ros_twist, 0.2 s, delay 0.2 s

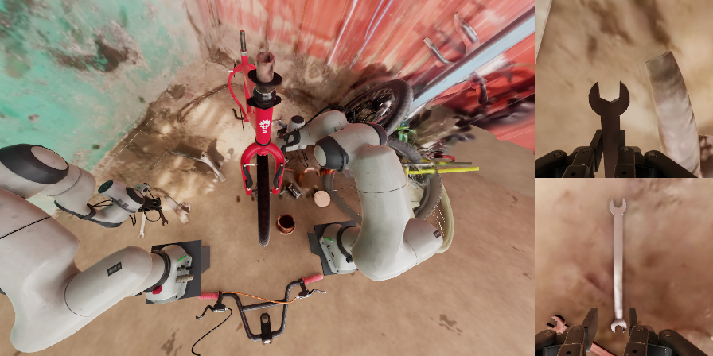R 621 -270 100, -1 0 -100, 31 -95 0, 34. L 297 633 65, -16 -8 -98, 43 -90 0, 18. Camera 102 -11 1106, 30 -9 -95, -12 -99 6

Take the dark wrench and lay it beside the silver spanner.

right_twist: {linear: {x: 0.000, y: 0.000, z: 0.000}, angular: {x: 0.00, y: 0.00, z: 0.00}}
right_gripper: {position: 0.034}
left_twist: {linear: {x: -0.003, y: -0.001, z: -0.007}, angular: {x: -0.02, y: 0.00, z: 0.01}}
left_gripper: {position: 0.000}
